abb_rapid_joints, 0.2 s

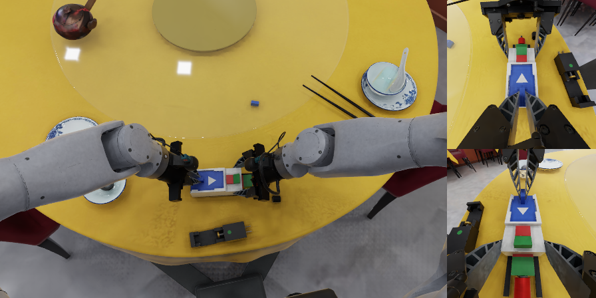R joints -7 -44 -46 -96 59 -6 15, 340 -60 37, 10 68 -72, 99 -15 0, 62. L joints 5 -52 35 -92 -48 11 -32, 355 40 57, -7 -51 -86, -99 15 -1, 9. Camera 104 19 856, 37 -7 -93, -19 -98 0
T_ROB_R: MoveAbsJ [-7.5,-43.8,-45.8,-95.8,59.4,-5.7,14.7], vmax, fine, tool0;
T_ROB_R: g_MoveTo 62.0;
T_ROB_L: MoveAbsJ [4.6,-52.2,35.3,-92.3,-48.3,11.0,-31.9], vmax, fine, tool0;
T_ROB_L: g_MoveTo 8.7;

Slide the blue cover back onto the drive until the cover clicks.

T_ROB_R: MoveAbsJ [-7.3,-43.6,-45.9,-96.2,59.3,-5.6,14.6], vmax, fine, tool0;
T_ROB_R: g_MoveTo 82.3;
T_ROB_L: MoveAbsJ [4.6,-52.2,35.3,-92.2,-48.3,10.9,-32.0], vmax, fine, tool0;
T_ROB_L: g_MoveTo 0.0;
